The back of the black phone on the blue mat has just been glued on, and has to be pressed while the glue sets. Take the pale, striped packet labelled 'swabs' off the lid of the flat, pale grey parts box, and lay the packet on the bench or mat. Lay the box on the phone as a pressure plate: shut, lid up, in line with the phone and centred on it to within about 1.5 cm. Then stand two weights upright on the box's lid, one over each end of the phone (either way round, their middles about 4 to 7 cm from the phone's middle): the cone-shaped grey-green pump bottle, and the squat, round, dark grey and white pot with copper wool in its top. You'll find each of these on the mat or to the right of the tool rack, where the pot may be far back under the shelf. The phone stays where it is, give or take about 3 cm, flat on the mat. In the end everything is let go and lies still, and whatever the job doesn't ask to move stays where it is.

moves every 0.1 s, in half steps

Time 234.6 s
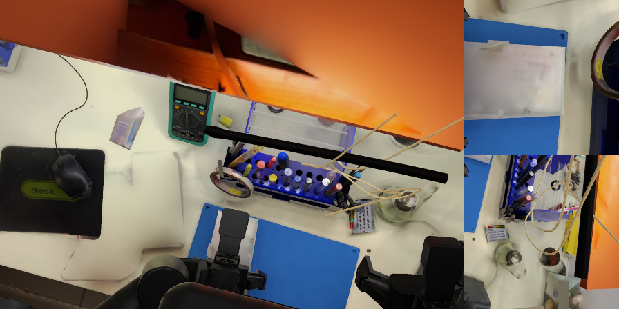C579 R570729254505581559600499492107e599703156 L503788252505598520598499480107e427726206

L459466535508502499500
L442476543508502501500
L438480544508502501500
L440482542506502501500
L440482542506502499500
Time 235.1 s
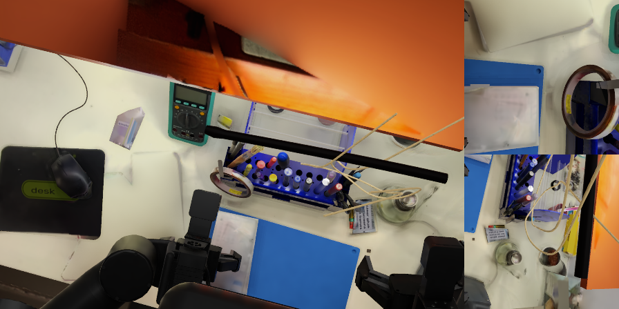C579 R570729254505581559600499492107e599703156 L490782262507597525597499478107e416723210

L438482546508502499500
L434482545508504501500
L441482539506504501500e461480508
L449484534506502501500e470484503
L460488528
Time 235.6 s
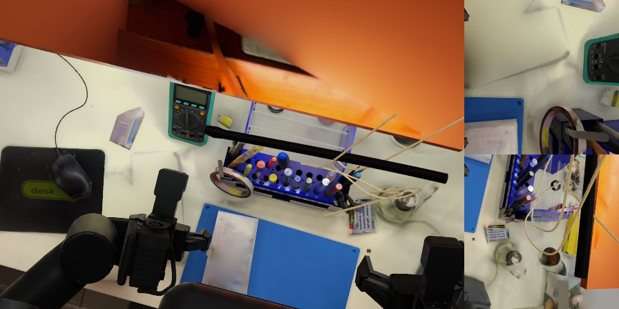C579 R570729254505581559600499492107e599703156 L478778272509595530597499475107e406718213

L467490521504502501500
L473492518
L483496509
L485496508
L487496508
